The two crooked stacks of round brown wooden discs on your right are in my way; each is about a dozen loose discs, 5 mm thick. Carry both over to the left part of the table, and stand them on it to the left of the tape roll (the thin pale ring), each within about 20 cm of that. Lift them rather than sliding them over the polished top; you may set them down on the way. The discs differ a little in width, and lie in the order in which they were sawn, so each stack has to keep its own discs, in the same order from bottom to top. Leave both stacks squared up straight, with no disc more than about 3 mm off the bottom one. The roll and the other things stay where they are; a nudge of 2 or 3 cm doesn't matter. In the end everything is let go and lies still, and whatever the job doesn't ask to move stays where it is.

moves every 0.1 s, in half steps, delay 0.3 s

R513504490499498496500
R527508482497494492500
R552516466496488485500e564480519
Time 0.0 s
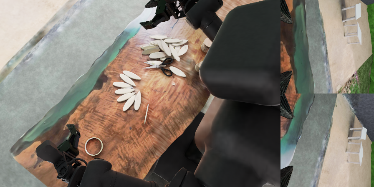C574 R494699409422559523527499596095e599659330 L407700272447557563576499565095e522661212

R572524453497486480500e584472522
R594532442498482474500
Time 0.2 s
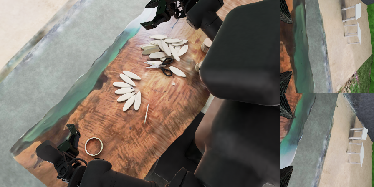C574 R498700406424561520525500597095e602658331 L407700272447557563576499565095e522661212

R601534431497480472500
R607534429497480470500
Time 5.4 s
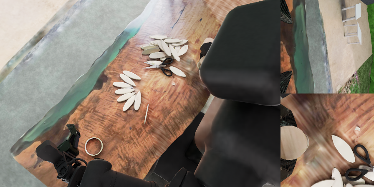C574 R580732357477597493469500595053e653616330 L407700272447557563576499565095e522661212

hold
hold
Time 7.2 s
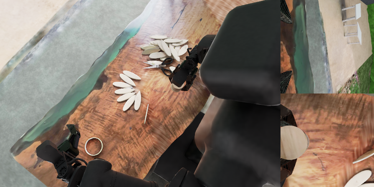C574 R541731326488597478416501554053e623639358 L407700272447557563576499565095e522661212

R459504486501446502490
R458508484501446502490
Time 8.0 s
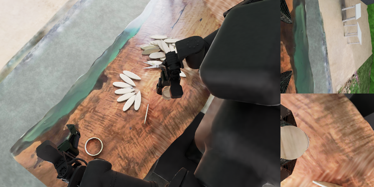C574 R530738318504597476401500483053e601644366 L407700272447557563576499565095e522661212

R496510498
R497502500
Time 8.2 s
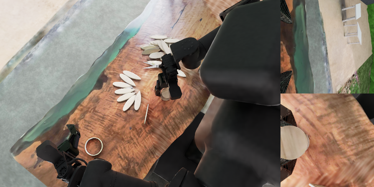C574 R529742319505597477402500479053e599645366 L407700272447557563576499565095e522661212

R496500498
hold
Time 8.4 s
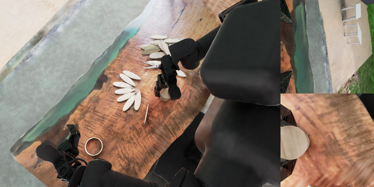C574 R529744319505597476402500479053e598645365 L407700272447557563576499565095e522661212

hold
hold
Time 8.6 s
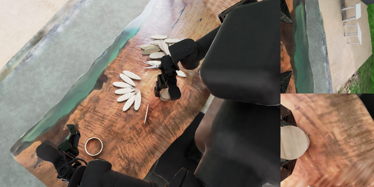C574 R529744318505597476402500478053e598645365 L407700272447557563576499565095e522661212

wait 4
R500498500500498500540 L514502505499506498500
R500496500500500500540 L528506511496512498500
R501482502500500500539 L554510522492524493500e488486441
R501470502502500499523 L572516529490534493500e480480427
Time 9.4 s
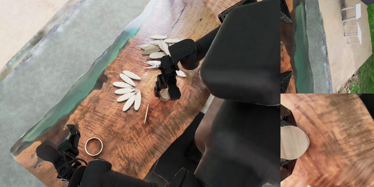C574 R529744318505597476402500478055e598645365 L407700272448557563576499565095e522661211

R501442504502502499509 L586520528484542495500
R501418504 L607522539484548492500
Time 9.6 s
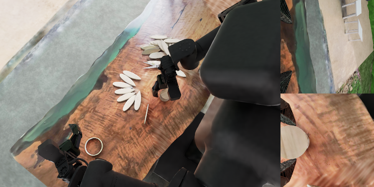C574 R529741318505597476403500478090e598645366 L414701275456560567583498556095e521659204

R510422523501524502500 L608522541482548493500
R520440540501546502500 L608522541481548494500
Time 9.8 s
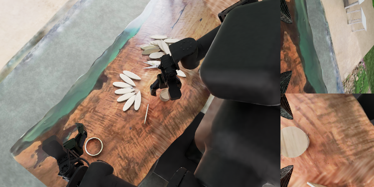C574 R529737318506597477402501478095e599644367 L420702278465564568588499547095e519658200

R534470545500556497500 L611522541482550496500
R535488544500556497500 L610520543483550498500
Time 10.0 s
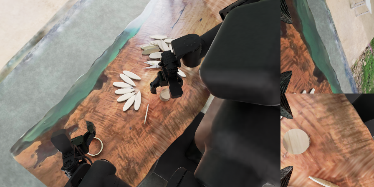C574 R528728320503597477401499485095e602642368 L431704282478569569595499531095e517656195

R537498542500556497500 L607518542482550499500
R536500545500556497500 L607516542481550502500
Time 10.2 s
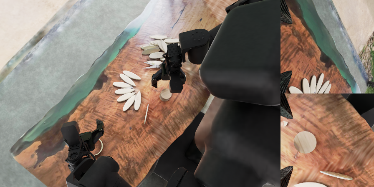C574 R530725325498597477400499505095e608639368 L442707286491574567599499514095e513654192

R535502544500556497500 L605516543482550503500
R535502544500556497500 L607518542482550503500
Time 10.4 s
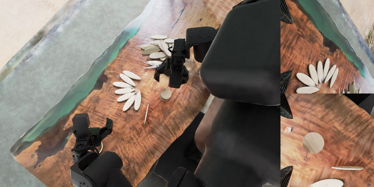C574 R533724331492597479405499530095e614637367 L455709291505579561600499493095e508651190

R534500542500556497500 L605516543484550505500
R531498542500556497500 L605516543485550506500
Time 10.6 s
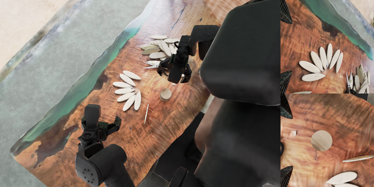C574 R535724335489598481410499544095e618636365 L463711294512582556598499480095e504651191

R535500544499556498500 L605516543486550508500
R542500549499558498500 L606518541486550511500
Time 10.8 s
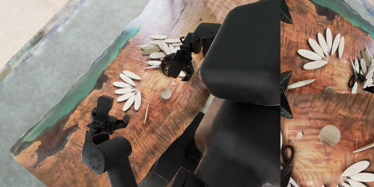C574 R538724340486598484421499562095e622636362 L474713298520585548593499464095e499650193

R553500558499558496500 L607518542487550512500
R557500562499558496500 L607518542487550512500
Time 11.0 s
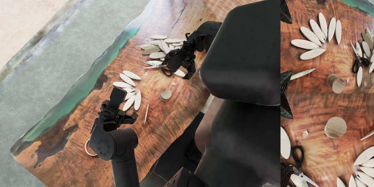C574 R540724345483598487435499576095e626636358 L484715302525588540585499448095e494651198

R569500576500558497500 L606518541488550511500
R580500583500558497500 L604518542490550513500
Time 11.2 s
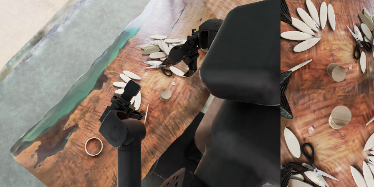C574 R546724353482598492456500590095e631637351 L497717307527592528572500431095e491652207

R593500587501552494500 L603518540491550514500
R597500589500544493500 L603518540492550516500
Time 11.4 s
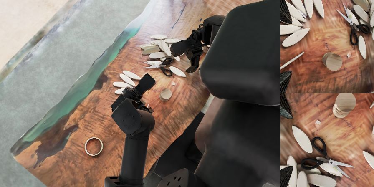C574 R552724361481598496475499597095e635637344 L508719311527594520559500420095e490653216

R600500590498534494500 L587516532494542515500
R600500593499530496500e522486469 L573514528495536514500
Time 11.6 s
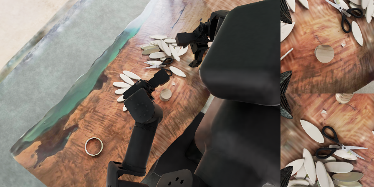C574 R559723367482598498488499599095e638636340 L516720314526596514548500412095e490654223

R594500582501522494500e518486477 L548510517497524510500
R583498567501516494500 L531506512499516506500e494490539
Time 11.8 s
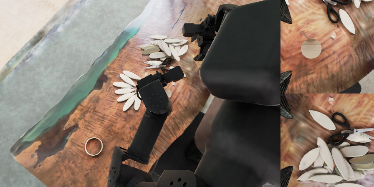C574 R570723378483599500502501600095e640634335 L527722318521597508532501405095e492655234

R559498546500510497500 L512504503498508504500e488490524
R541500532500506497500 L499500506
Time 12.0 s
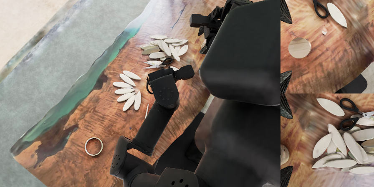C574 R579723386485599501509500600095e642633334 L532723319520598505524500403095e492654238

R521502512
R508500504
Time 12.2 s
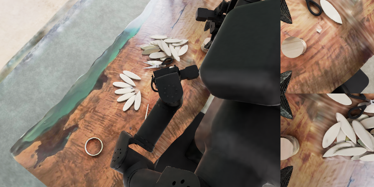C574 R584723391486599502512500599095e643632333 L532723320519598505522501402095e492654240

hold
hold
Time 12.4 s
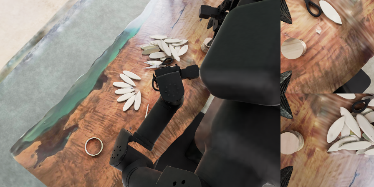C574 R585723392486599502513500599095e643632333 L532723320518598505522501402095e491653241

R509516498 L496518495
R516532498500500503500 L492536493
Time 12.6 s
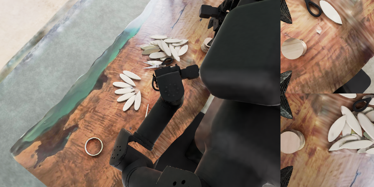C574 R585723392486599502513500599095e643632333 L532723320518598505522501402095e491653241

R524566495 L491570492500500503500
R530590493500502503500 L490592493498500504500
R522588489 L496588491
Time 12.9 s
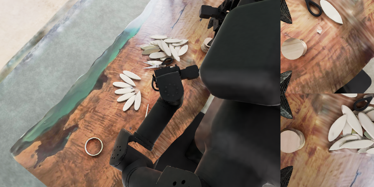C574 R586726392485599502512499599095e643632332 L532727320518598504521501402095e492654240

R517576490 L498574494500500503500
R508550497498500501489 L499548498500500503488
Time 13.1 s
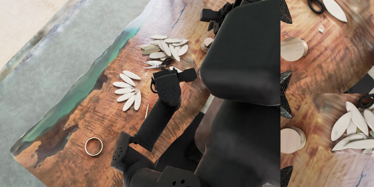C574 R589735392484599503512499599095e642634330 L530736319516599504522501402095e493655239

R503530498498502501489 L502532496498500501488
R502508499500502500479 L501508502502500499477
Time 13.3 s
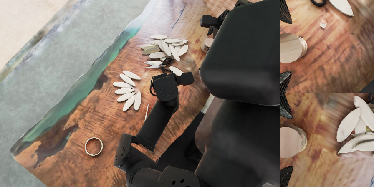C574 R591742391484599503512499599095e640636329 L529743319515599504522501402095e495655240

R500496497498500501483 L502496499502500499482
R502490499500500500478 L501490502502500499476
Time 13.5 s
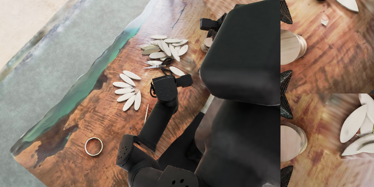C574 R592746391484599502513500599087e639637329 L529746319514599503522500402085e496656240

R503490500500500500485 L501490502500500500484
R501494502502500509490 L500494500501500492490
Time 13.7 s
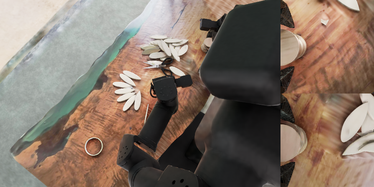C574 R591745391483599502513500599074e639637329 L529746319515599504521501402072e496656240

R501496502503500518500 L498498501504500482500
R510500500502502519500 L494498502506498481500
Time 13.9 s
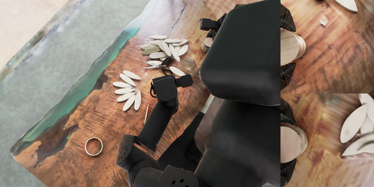C574 R591744391482598502512500599064e640637328 L530745319516599504521500402061e496656239

R513502498500502517500 L494500502505498484500
R512500499502502509493 L498498501504498489492
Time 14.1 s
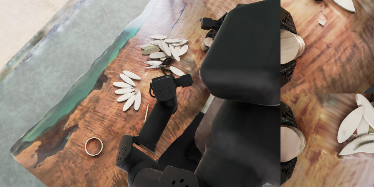C574 R590744391475597503511500599062e641636326 L530745319523597505521500402059e494655238

R510500497501502502493 L496498501502498496493
R502500499500502500460 L500500500502500499460
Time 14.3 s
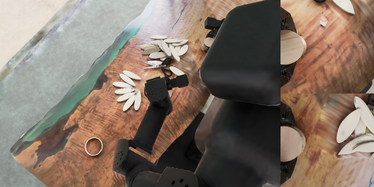C574 R590744391470595503511500599062e641635324 L530744319527596506521500402059e493655236

R503500500500500500460 L501502502500500500460
R502500499500500500460 L500502500500500500460
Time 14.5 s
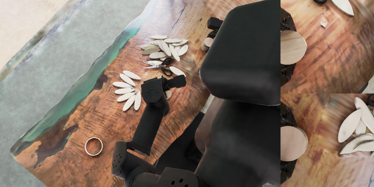C574 R591744391469595504512500599057e642635323 L529744319529596507522500402054e493655235

R502500499500500500460 L500502500500500500460
R502500499500500500460 L500502497500500500460
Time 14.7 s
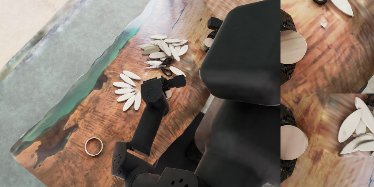C574 R591744391469595504512500599056e642635323 L530744319529596507522500402053e493655235

R502492499 L500492497
R502484499 L499482498
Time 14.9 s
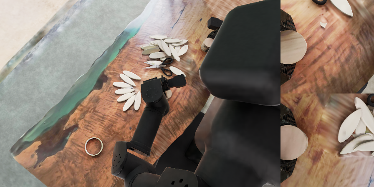C574 R591744391469595504512500599056e642635323 L530744319529596507522500402053e493655236

R503470500 L500458500
R503460500 L498442501
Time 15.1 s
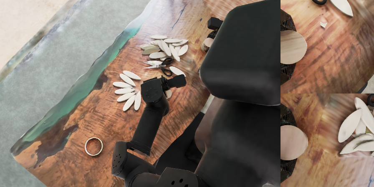C574 R591744391469595504512500599056e642635323 L529744319529596507522500402053e493655235

R503454500e520474500 L486444495503496500490
R502454499e520474500 L472454486503492500490
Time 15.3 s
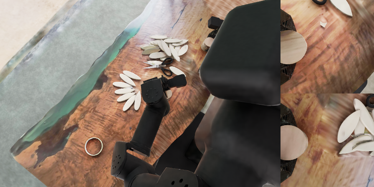C574 R591740391469595504512500599056e643633322 L530739318529596506522500402053e492655235

R504466502 L471474482500492500490
R502476503 L478488487502494499490
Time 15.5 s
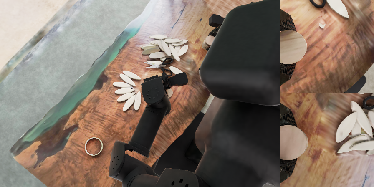C574 R591737390468595504513500599056e644632322 L529735318529596507522500403053e490654233

R501488502 L490496493
R501494502 L496498498
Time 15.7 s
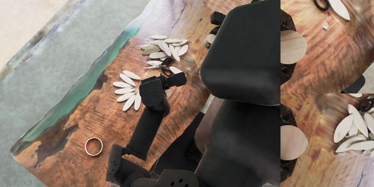C574 R591733391469595504512500599056e646630322 L525732315528596508526500403053e488653230

L504498505
L502498503
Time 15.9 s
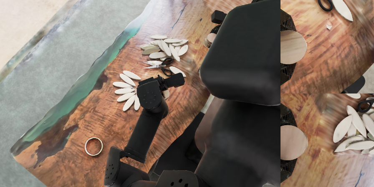C574 R591732391469595504512500599056e646629322 L524732314528596508527500404053e488653229

hold
hold
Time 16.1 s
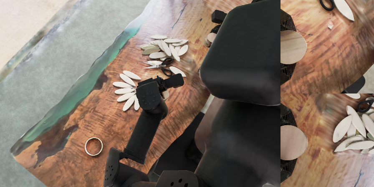C574 R591732391469595504512500599056e646629322 L524731315528596508527500404053e488653228

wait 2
R492500493500494500490 L487500492500494500490
R485500484500488500490 L473500480500488500490
R471500464500476500490 L446502461500474500490
R462502453500470500490 L430500447500466500490
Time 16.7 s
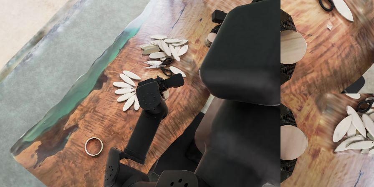C574 R591731391469595504511500599056e647629322 L524731314529595509528501404053e488653227

R450502440499460498490 L412500433498460501490
R444502432499454498490 L406500428500456500490
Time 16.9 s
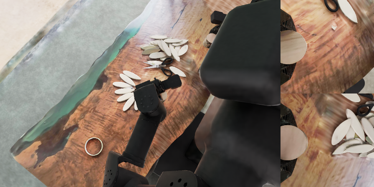C574 R588731388469595502504499600056e647628323 L519731311528595512535501406053e487652222

R438500427498450501490 L399502423499456498490
R441502424498450501490 L399500423499456498490
